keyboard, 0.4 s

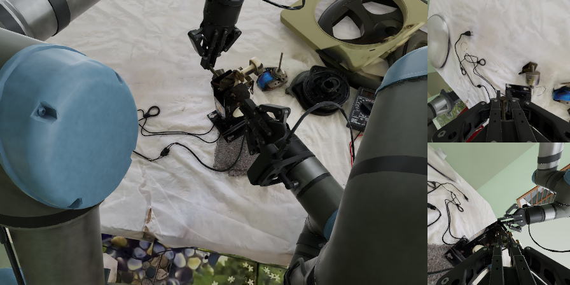R 32 568 356, -51 8 86, 44 -83 34, 14. L -55 586 497, -30 92 -25, 79 38 48, 15. Camera 742, -6 90 43, 100 7 0

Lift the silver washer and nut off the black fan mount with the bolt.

R> a3 r24 s2 k6 e4 j11 x14 L> d1 r37 w2 e1 x15
